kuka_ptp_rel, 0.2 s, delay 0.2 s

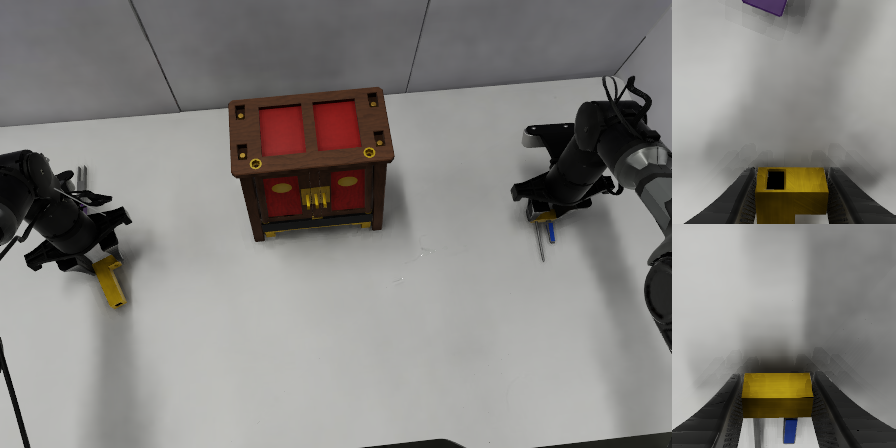R joints -5 137 -105 -3 69 -5, 444 -357 21, -9 1 -100, -1 -100 -1, 35. L joints 5 134 -100 -4 67 -18, 426 335 20, -14 -6 -99, 43 -90 0, 36. Camera 156 6 760, 37 -4 -93, -9 -100 1

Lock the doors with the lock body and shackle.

R: PTP_REL {A1 0.61, A2 -2.88, A3 1.18, A4 -0.07, A5 0.01, A6 0.34}
R: GRIP(0.0)
L: PTP_REL {A1 -0.26, A2 -2.88, A3 1.01, A4 0.12, A5 0.46, A6 -0.47}
L: GRIP(0.0)
